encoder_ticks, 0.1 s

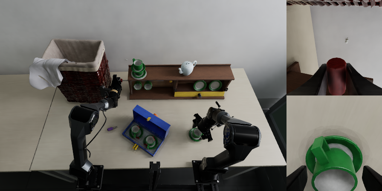R joints -8 91 -33 10 42 57, 203 -298 44, -6 17 -98, -96 -28 1, 72. L joints -21 119 -62 -23 -34 -77, 526 162 150, 95 -9 -31, 31 -2 95, 23. Camera -158 4 998, 55 0 -83, -3 -100 -3
1962,3088,1671,2164,2525,2700,72,1814,3396,1342,1786,1662,1175,23

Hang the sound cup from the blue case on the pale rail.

1968,3097,1688,2169,2495,2690,71,1823,3395,1351,1772,1646,1183,12
